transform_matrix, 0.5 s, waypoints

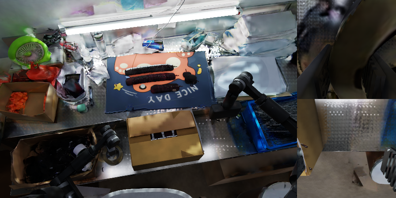R 473 -395 255, -13 -2 -99, 13 -99 0, 73. L 406 230 35, -4 9 -100, -92 -39 0, 25. Camera 53 -19 1314, 47 0 -88, -2 -100 -2
right matrix: 0.983 0.126 -0.135 0.473 0.125 -0.992 -0.016 -0.395 -0.136 -0.001 -0.991 0.255; gripper: 0.073
left matrix: 0.386 -0.922 -0.038 0.406 -0.917 -0.388 0.092 0.230 -0.100 -0.001 -0.995 0.035; gripper: 0.025

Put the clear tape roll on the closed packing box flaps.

right matrix: 0.983 0.124 -0.135 0.473 0.123 -0.992 -0.015 -0.395 -0.136 -0.002 -0.991 0.255; gripper: 0.072
left matrix: 0.385 -0.922 -0.038 0.407 -0.918 -0.387 0.092 0.224 -0.100 -0.001 -0.995 0.038; gripper: 0.000
